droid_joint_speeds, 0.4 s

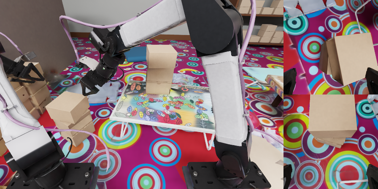R joints 50 115 87 -27 -15 -18, 294 192 325, 15 60 -79, 96 -28 -2, 88. L joints 46 132 115 -82 39 69, 366 456 315, 37 -53 -77, -42 -83 37, 85. Camera -183 11 623, 82 -3 -57, -2 -100 2

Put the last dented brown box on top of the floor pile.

[0.00, 0.00, 0.00, 0.00, -0.01, 0.00, 0.00, 0.00, 0.01, 0.01, -0.02, -0.01, 0.01, 0.04]
